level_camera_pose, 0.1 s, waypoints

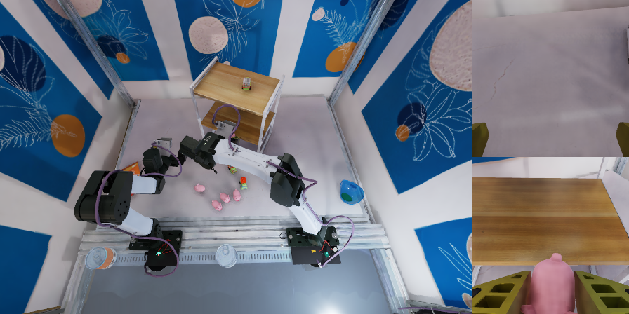R -28 630 455, 38 42 82, 91 -1 -42, 29. L -305 763 488, 8 38 92, 99 2 -10, 93. Camera 850, -1 87 50, 100 1 0
R493658364538542582591499458029 L424691372508538592599502490093

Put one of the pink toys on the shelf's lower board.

R492660368538543582591499458008
